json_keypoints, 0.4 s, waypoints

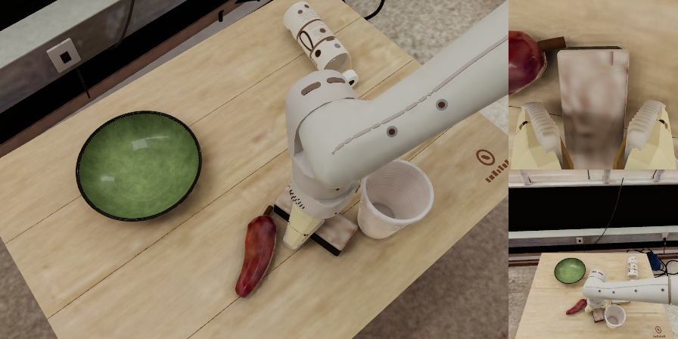R 444 -31 26, 0 0 -100, 19 -98 0, 95. Camera 308 216 704, 35 -30 -89, -65 -76 1
{"arm": {"points": [443.9, -30.1, 145.7, 433.1, 25.8, 25.4, 454.8, -87.1, 25.9]}}

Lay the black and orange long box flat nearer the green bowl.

{"arm": {"points": [443.5, -31.0, 142.6, 439.7, -10.3, 22.7, 447.5, -50.8, 22.5]}}
